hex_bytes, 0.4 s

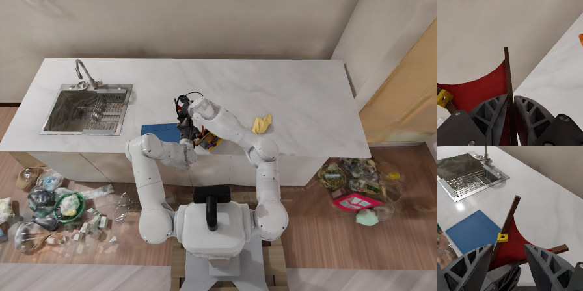R -204 1011 775, -48 68 55, 69 -10 72, 36. L -188 1113 787, 1 4 100, 60 80 -4, 7. Camera 1351, -2 88 48, 100 2 0

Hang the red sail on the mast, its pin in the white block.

7DC7BE86D7CE7F576E8867FA8087FF800800800FFF
